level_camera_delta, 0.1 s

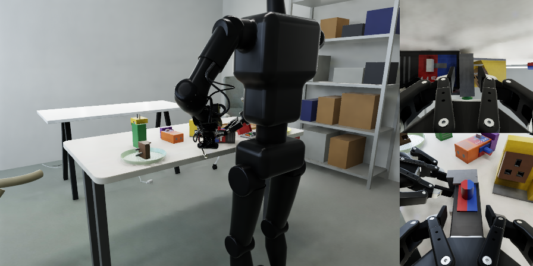R 119 315 1338, -82 57 4, 4 0 100, 67. L 47 328 1303, 5 42 91, -100 0 5, 38. Camera 369, 0 23 97, 100 0 0

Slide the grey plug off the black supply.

R500500500500500500459 L500500500500500500462
